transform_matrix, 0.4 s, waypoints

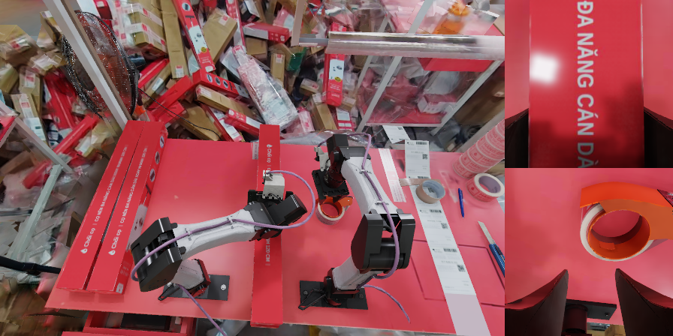R 280 -201 122, 13 3 -99, 22 -98 0, 47. L 237 1 126, 78 2 -63, 1 -100 -1, 86. Camera -127 41 913, 55 2 -83, 6 -100 1
right matrix: 0.966 0.222 0.130 0.280 0.219 -0.975 0.031 -0.201 0.133 -0.002 -0.991 0.122; gripper: 0.047
left matrix: 0.632 0.011 0.775 0.237 -0.003 -1.000 0.017 0.001 0.775 -0.013 -0.631 0.126; gripper: 0.086

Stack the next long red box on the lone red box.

right matrix: 0.967 0.221 0.130 0.281 0.218 -0.975 0.031 -0.201 0.133 -0.002 -0.991 0.121; gripper: 0.046
left matrix: 0.589 0.037 0.807 0.240 0.032 -0.999 0.023 0.001 0.808 0.013 -0.590 0.209; gripper: 0.087
